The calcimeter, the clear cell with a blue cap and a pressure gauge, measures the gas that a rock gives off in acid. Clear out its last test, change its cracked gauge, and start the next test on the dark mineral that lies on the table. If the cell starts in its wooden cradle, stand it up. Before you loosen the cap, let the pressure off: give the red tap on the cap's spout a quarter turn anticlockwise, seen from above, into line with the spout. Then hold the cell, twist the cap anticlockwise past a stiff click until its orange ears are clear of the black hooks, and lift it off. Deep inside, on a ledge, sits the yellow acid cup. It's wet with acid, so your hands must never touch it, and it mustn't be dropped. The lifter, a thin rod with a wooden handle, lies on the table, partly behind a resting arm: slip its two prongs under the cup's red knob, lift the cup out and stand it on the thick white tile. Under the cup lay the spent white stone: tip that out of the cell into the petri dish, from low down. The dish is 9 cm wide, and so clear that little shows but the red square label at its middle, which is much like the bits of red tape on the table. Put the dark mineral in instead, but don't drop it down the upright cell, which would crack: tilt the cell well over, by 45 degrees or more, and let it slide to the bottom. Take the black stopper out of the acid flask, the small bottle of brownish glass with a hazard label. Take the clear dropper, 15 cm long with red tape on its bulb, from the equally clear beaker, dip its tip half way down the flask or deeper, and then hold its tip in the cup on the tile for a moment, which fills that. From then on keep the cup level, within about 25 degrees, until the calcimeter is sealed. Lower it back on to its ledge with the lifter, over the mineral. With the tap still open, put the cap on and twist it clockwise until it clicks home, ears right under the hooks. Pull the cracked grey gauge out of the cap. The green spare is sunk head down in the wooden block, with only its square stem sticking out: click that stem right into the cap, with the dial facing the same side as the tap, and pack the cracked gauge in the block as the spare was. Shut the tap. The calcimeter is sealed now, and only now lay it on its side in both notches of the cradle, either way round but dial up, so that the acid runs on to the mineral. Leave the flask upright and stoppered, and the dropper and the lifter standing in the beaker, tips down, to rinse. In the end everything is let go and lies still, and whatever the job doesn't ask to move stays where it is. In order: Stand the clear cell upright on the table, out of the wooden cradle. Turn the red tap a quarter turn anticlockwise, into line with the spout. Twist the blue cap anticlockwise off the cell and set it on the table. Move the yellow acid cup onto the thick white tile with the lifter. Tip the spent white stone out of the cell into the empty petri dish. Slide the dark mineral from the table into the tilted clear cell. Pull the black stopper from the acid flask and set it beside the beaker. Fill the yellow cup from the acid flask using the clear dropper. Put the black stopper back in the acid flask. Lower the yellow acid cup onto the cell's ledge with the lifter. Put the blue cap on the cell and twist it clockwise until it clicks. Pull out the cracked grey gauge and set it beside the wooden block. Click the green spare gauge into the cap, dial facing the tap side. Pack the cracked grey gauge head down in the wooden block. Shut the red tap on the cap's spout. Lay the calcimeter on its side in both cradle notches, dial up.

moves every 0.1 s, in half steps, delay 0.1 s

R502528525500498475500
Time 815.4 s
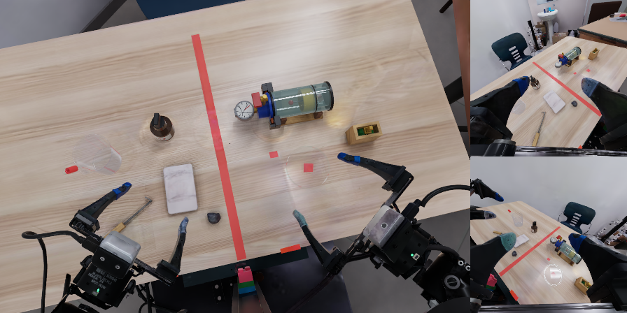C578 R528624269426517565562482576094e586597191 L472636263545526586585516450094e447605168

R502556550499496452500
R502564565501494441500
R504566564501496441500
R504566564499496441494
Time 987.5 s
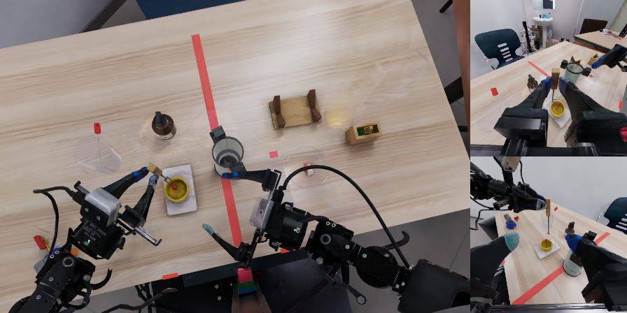C578 R490652265407513535536500593083e580620224 L467648277554519582584500445013e426602197

L487524500
L496520499
L503520497
L505522496
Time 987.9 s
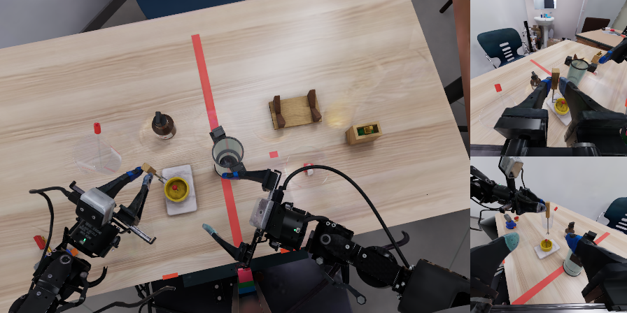C578 R490652265407513535536500593083e580620224 L464652277553519583584500446013e427604198

L503514497
L503512497
L506514498
L506520498
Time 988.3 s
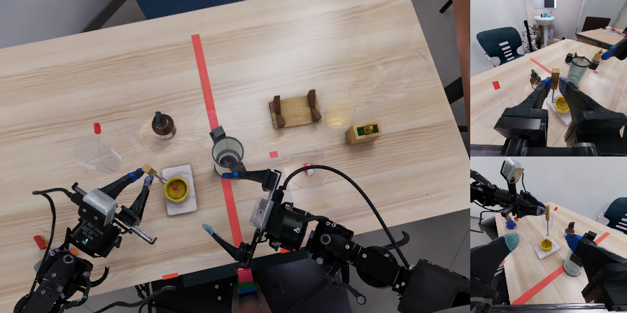C578 R490652265407513535536500593083e580620224 L464654277553519583584500446013e428606198

L505516496
L503510497
L505506496
L506504498
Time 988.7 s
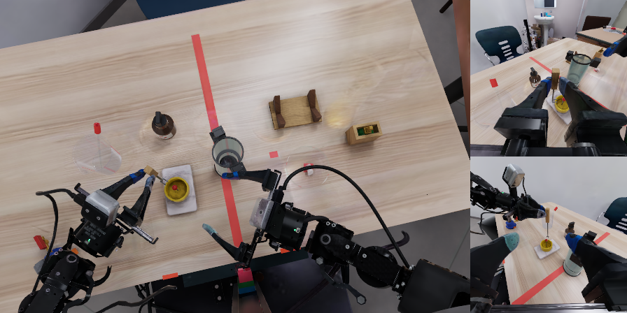C578 R490652265407513535536500593083e580620224 L464656277553519583584500446013e429607199

L506504498
L505504496
L505504496
L504502499
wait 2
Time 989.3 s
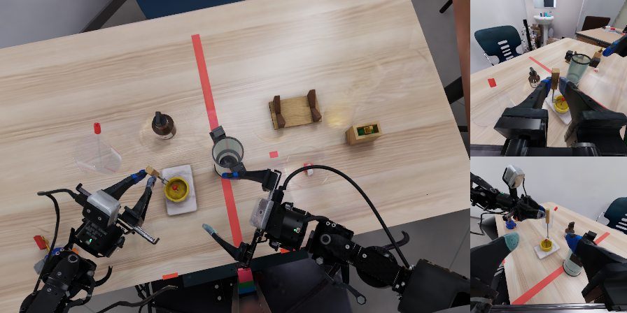C578 R490652265407513535536500593083e580620224 L464656277554519582584500446013e429607199

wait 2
L507500496
L512500492
L516500491
L517502488
L516502491
L516502491
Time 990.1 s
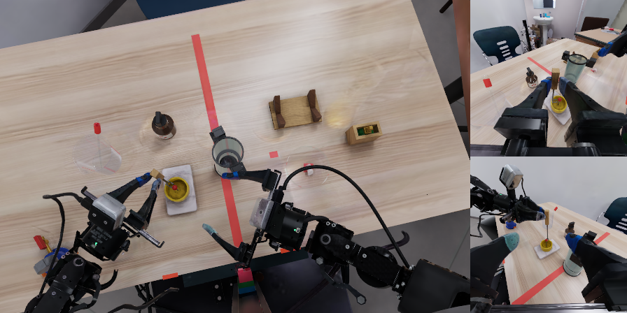C578 R490652265407513535536500593083e580620224 L467656276554518582584500445013e429607198

L511500494
L512500492
L512500492
L512500492
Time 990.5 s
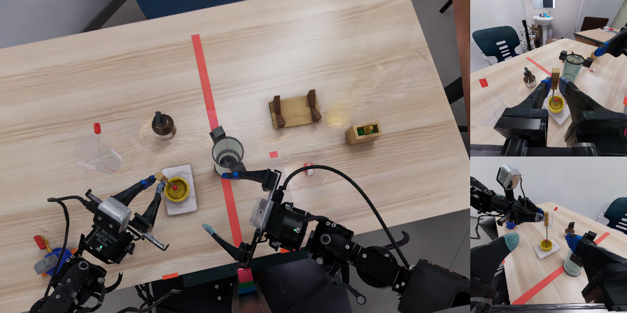C578 R490652265407513535536500593083e580620224 L469656274554518582584500445013e429607197

L505500496
hold
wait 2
R523502511 L501494497
R546502525 L501484496
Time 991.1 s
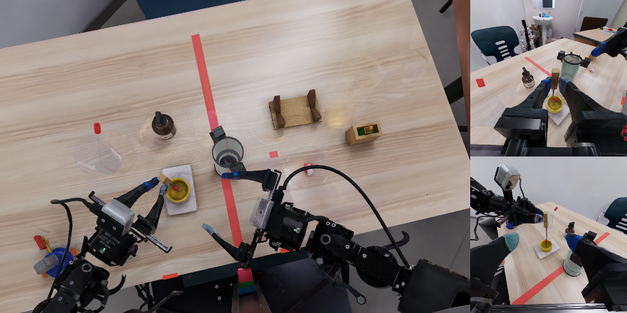C578 R490652265407513535536500593083e581619224 L470656274554518582584500445013e429607197

R562504534 L501470497
R560504535 L501460502
R558502534 L503444508
R560502535 L503432509
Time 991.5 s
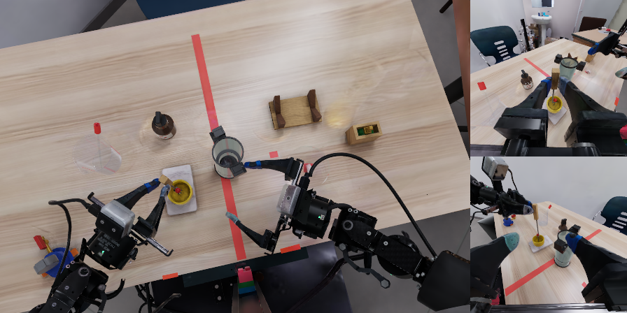C578 R501652271407513535535500593083e585615226 L471651273554519582583499445013e427603196

R560504535502502499500 L504428507
R560504535 L508428506
R560504535 L508430506
R560502535 L509428508
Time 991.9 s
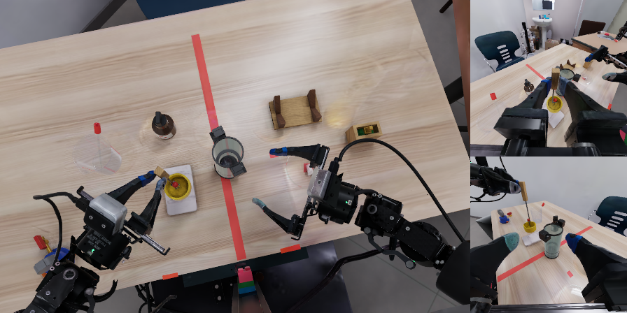C578 R512652277407512535536500593083e589612228 L472639274554519582584499445013e423595195

R537502523 L514430510
R516502510 L519432513
L529436518
L535442524
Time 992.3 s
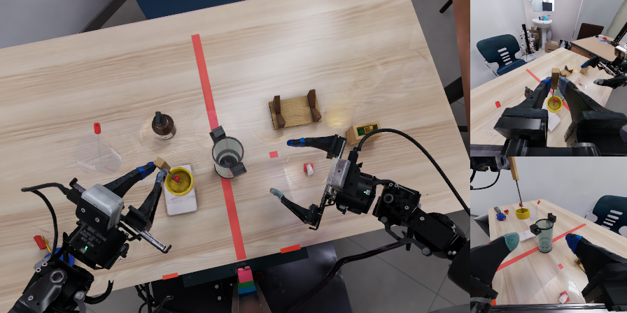C578 R518653280408514536536499593083e591610230 L475627275554520582584498445013e421589195

L545454527
L550464530
L552474531
L553478533
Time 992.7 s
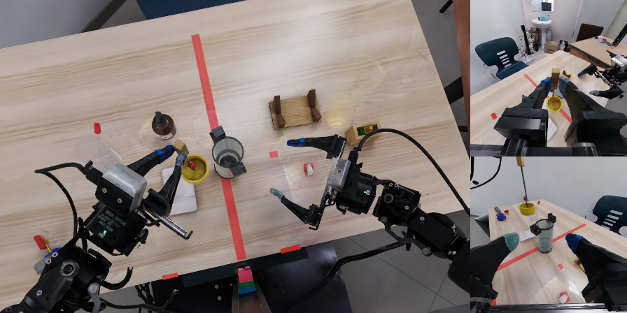C578 R518653280408513536536499593083e591610230 L484620281553520582584500445013e424596198

L550486530e530572528
L542488526e530558526
L531490523
L514492516
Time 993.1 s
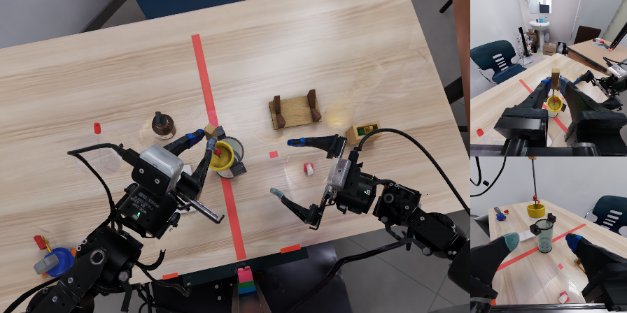C578 R519653281408513536536499593083e591610230 L493619285555519582583499444013e428607203

L512504511
L510508511
L512508511
L509506509
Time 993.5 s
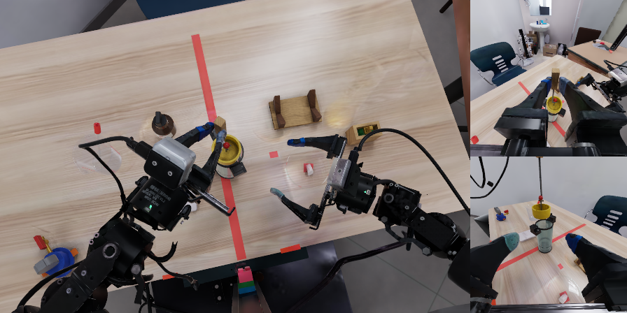C578 R519653281408513536536499593083e591610230 L496619287555519582583499445013e430610205

L504510507
L502514506
Re503494509 L499516504
Re503494509 L499510503
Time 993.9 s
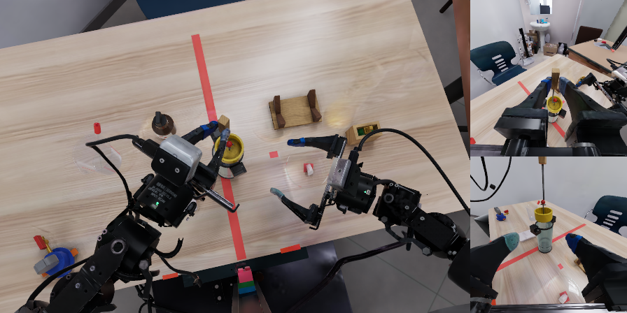C578 R518652281408513536536499593083e591610230 L497621289554519582584500445013e432612206

L498506501
hold
hold
hold
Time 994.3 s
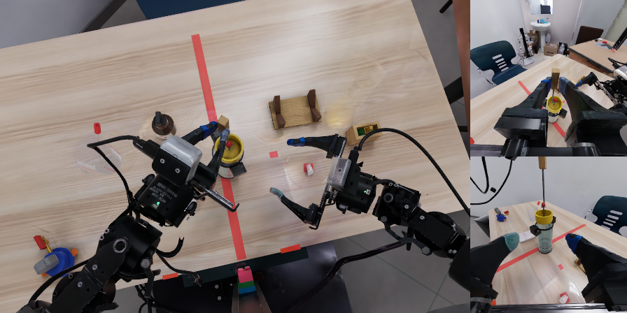C578 R518652281408513536536499593083e591609231 L497622289554519582584500446013e432612206

hold
hold
hold
L494506502
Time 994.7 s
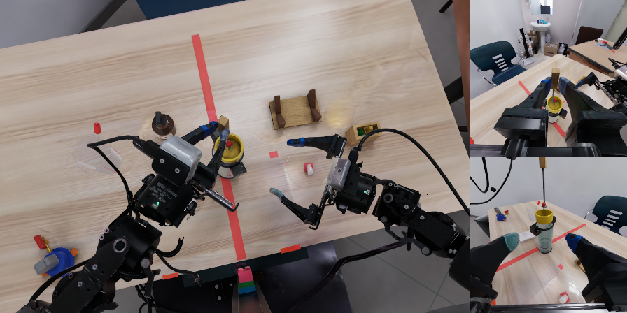C578 R518653281408513536536499593083e591609231 L497622289554519582584500445013e432612206

L491514503
L491512503
L494512502
L498512501
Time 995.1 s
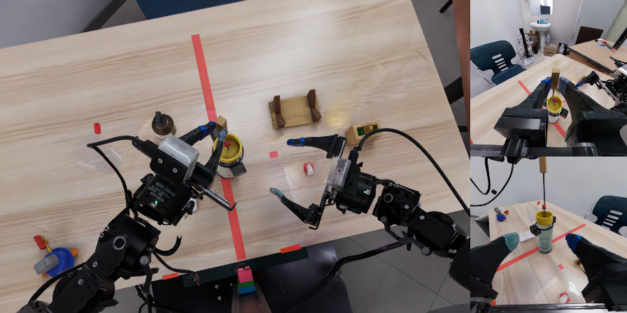C578 R518653281408513536536499593083e591609231 L496624289554518582584499445013e432612206

L498512501
L500508500
L504504499
L507504496
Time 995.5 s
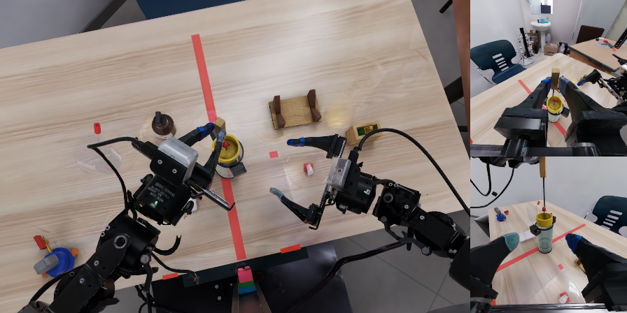C578 R518653281408513536536499593083e591609231 L495626289554519582584500445013e432613206

L507504496
L505504496
L500506500
L498504501
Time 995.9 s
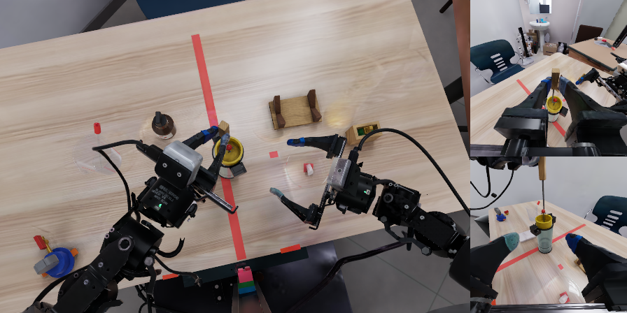C578 R518653281408513536536499593083e591609231 L497627288554519582583500445013e433613205

hold
hold
hold
L499508503
L497516503
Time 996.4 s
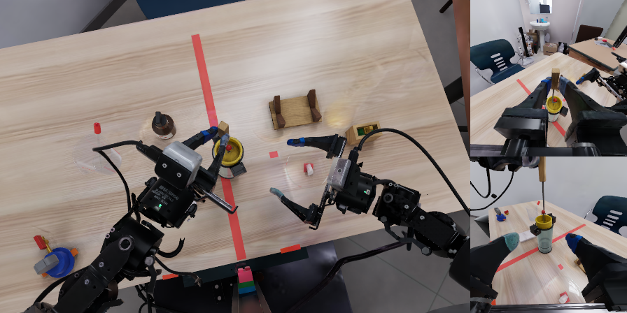C578 R518653281408513536536499593083e591609231 L496627288554518582584500445013e433613205

L497526503
L499528503
L498534501
L498536501
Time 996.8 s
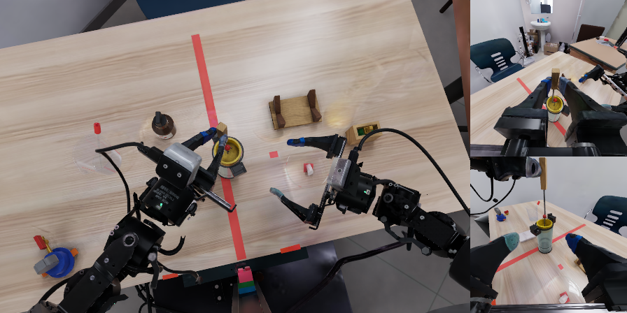C578 R518653281408513536536499593083e591609231 L496632289554518582584500445013e434614205

L499538498
L500538500
L500538500
L500538500
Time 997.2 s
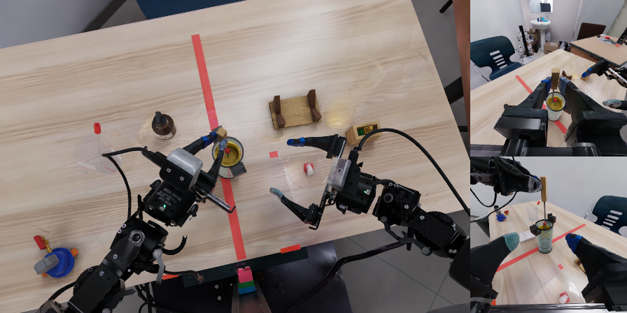C578 R518653281408513536536499593083e591609231 L496639289554518582584500445013e435616205

L499536498
L499534498
L500524500
L502520499
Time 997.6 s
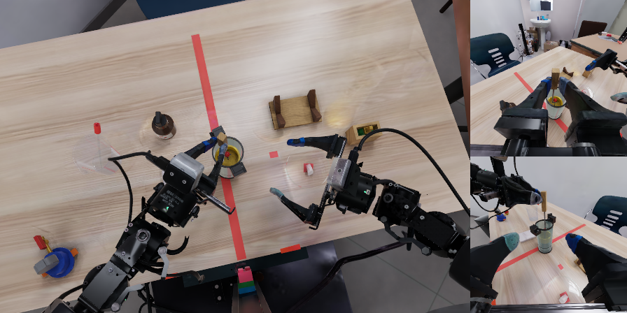C578 R518653281408513536536499593083e591609231 L496645289553518582584500446013e437618205

L502516499
L500518500
L500510500
L500510500
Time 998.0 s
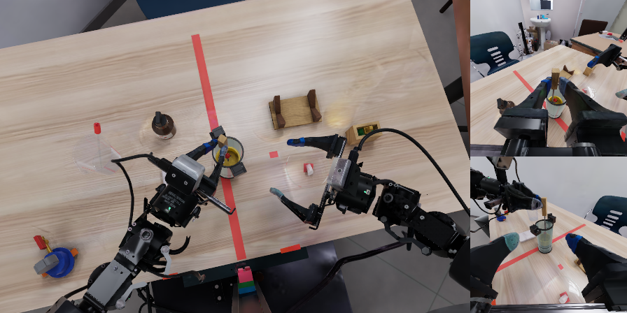C578 R518653281408513536536499593083e591609231 L496648289553519582584500446013e439619206

L502512499
L500516500
L500510500
L500504500
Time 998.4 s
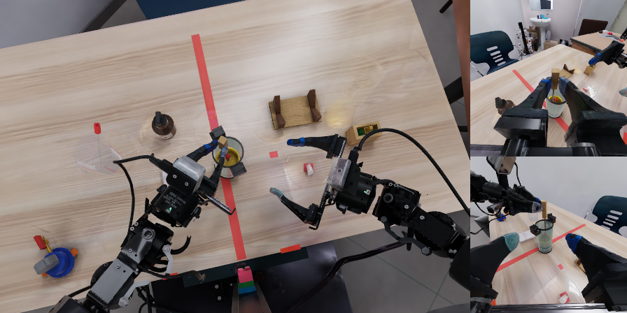C578 R518653281408513536536499593083e591609231 L496650289553518582584500446013e439619206

hold
hold
L497500503
L491500505
L489500506
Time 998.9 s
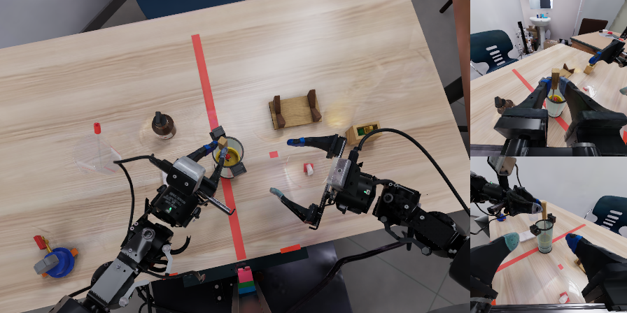C578 R518653281408513536536499593083e591609231 L496651289554519582584500445013e439619206

L486498509
L485498511
L485496511
L486496509
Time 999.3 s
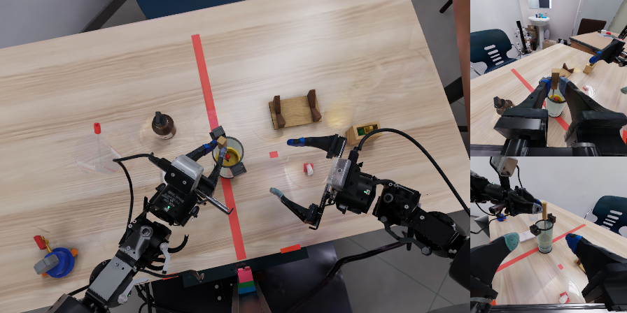C578 R518653281408513536536499593083e591609231 L495651290555519582583499444013e439619206

L489496506
L491498505
L493498504
L493498504
L493498504
L493498504
L497498503
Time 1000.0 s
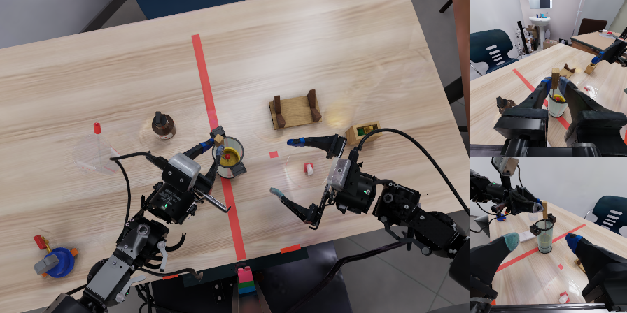C578 R518653281408513536536499593083e591609231 L494651290554519582583499445013e439619207

hold
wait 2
L496500501
L493500504
L495490504
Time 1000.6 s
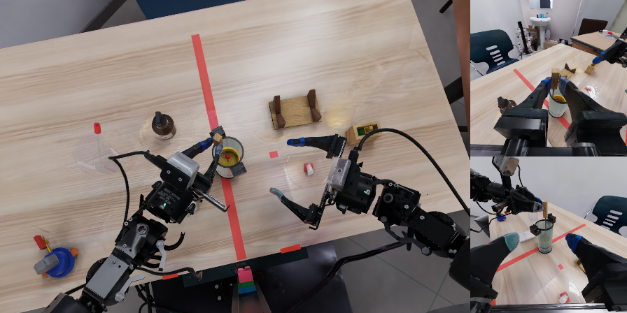C578 R518653281408513536536499593083e591609231 L493651291554519582583499445013e438619207

L499478503
L502470499
L502466499
L506456498
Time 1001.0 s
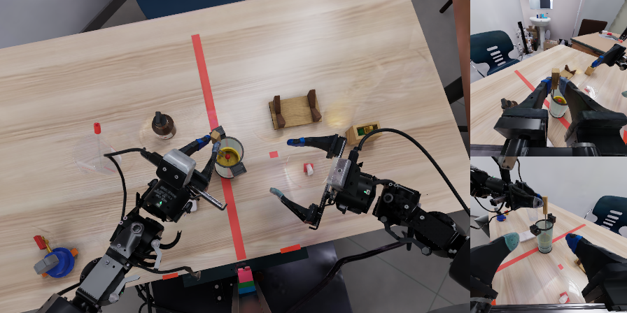C578 R518653281408513536536499593083e591609231 L493647291554519582583499445013e437617206

L511448494
L513438494
L513436494
L509424495
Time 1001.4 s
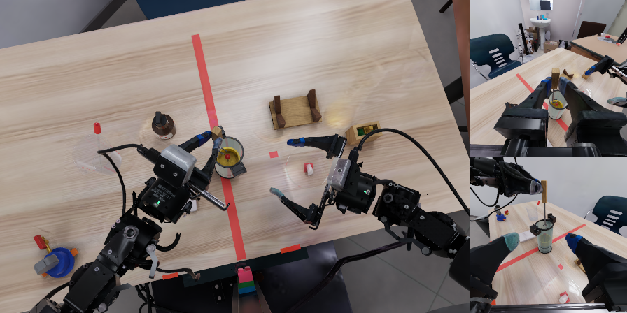C578 R518653281408513536536499593083e591609231 L494638290554519582584499445013e434615205

L506414498
L472440499504498501490
L444472497504496501490
L438498497
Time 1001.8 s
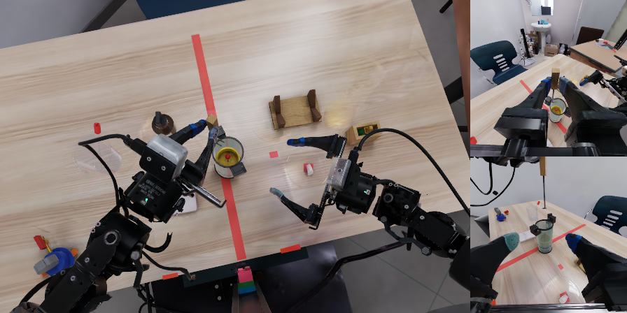C578 R518653281408513536536499593083e591609231 L491625290553518583584500446013e430610205

L438510497498494501490
L432518497498494501490e489476472
L425524497497494503490e491476473
L449516498498494501490
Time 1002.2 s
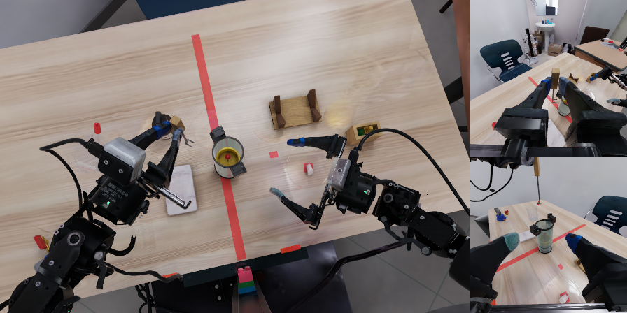C578 R518653281408513536536499593083e591609231 L478626290551518584586500448013e427604200

L449516498
L442518496497496499490
L420524499497492503490
L449518498
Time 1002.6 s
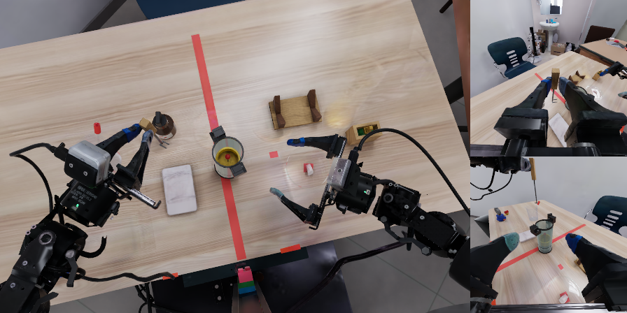C578 R518653281408513536536499593083e591609231 L466628290548518586587500451013e425600198

L449520498498494501490
L442518496
L423524496499492503490
L449516498499494503490
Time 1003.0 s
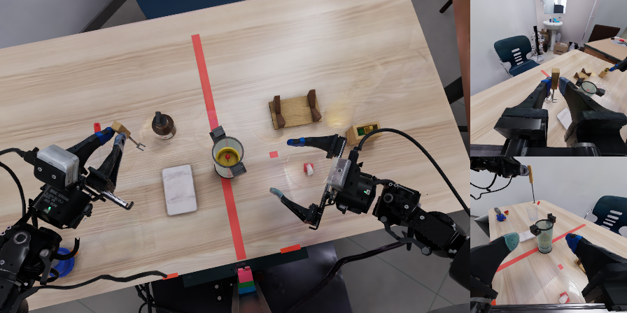C578 R518653281408513536536499593083e591609231 L455631289546518587589500454013e424598197

L451518497
L447516499500496500490
L439518501498492501490
L455514498
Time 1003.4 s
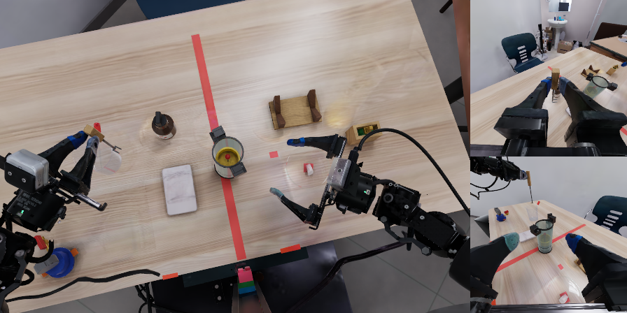C578 R518653281408513536536499593083e591609231 L444635289543519588590500457013e424597197

L470508499
L479514501500498500490
L485516501
L487518500
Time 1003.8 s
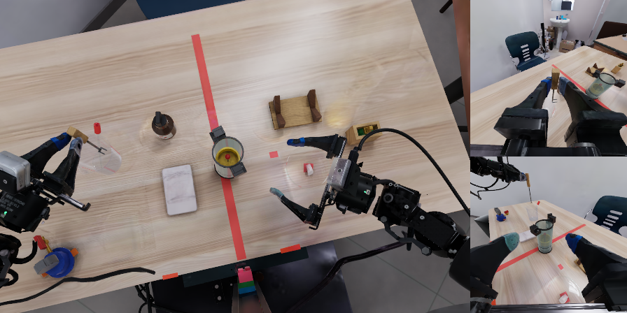C578 R518653281408513536536499593083e591609231 L438637289541520589591500458013e424598198

L489516499
L491516499500498500490
L493518498
L493516498
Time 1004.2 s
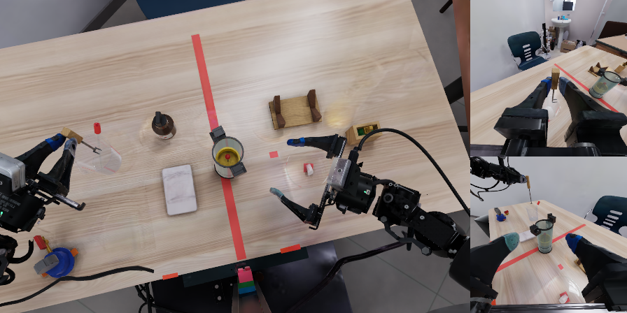C578 R518653281408513536536499593083e591609231 L435639289540519590591501459013e425600199

L495516497
L499510498e496496508
L504508499e496494506
L504506499
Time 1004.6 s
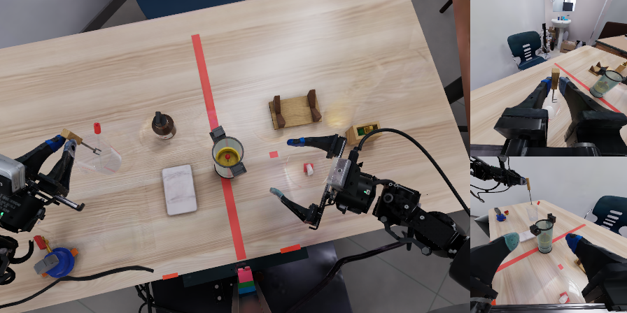C578 R518653281408513536536499593083e591609231 L434640289541519589591500458013e425601200

hold
L499504498
L502504499
L500504500
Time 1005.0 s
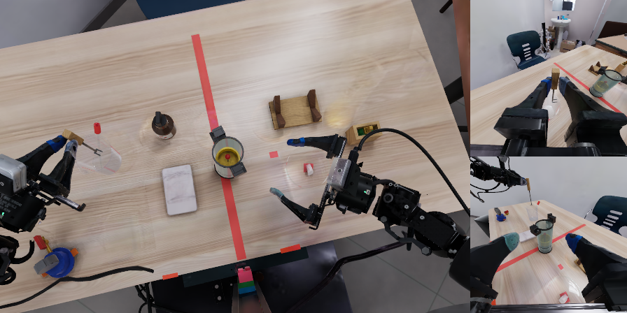C578 R518653281408513536536499593083e591609231 L434641289541519589591500458013e425601200

hold
hold
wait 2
R484526501501510504500 L503520497503500501490
R466550501504520505500 L506540494506500504490
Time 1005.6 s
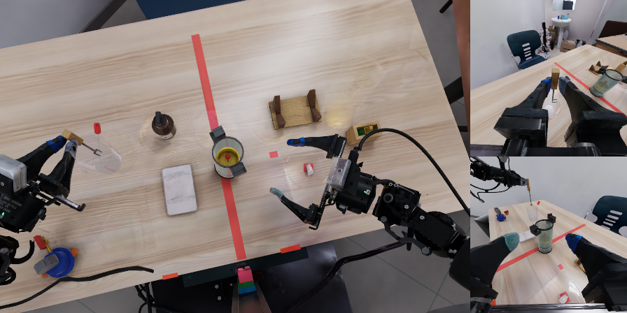C578 R518653281408512538538498593083e590610230 L434641289541519589591501459013e425601201

R455564492504522507500 L509552491506498504490
R460562499502520506505 L506550492506498504490
R463562504497518503505 L504548492506498504490
R467552509499518503500 L504544494504500505490
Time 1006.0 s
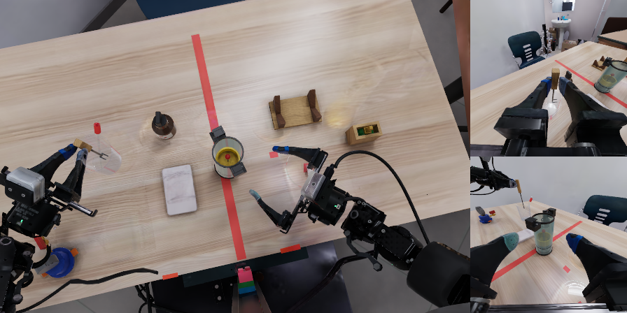C578 R511664281414508551551498586086e580619228 L435650287540516590591506459013e428607202

R475540506499512503500 L503530497
R488522502 L501528496506498504490
R498508501 L503530495506498506490
L506532494503500503490
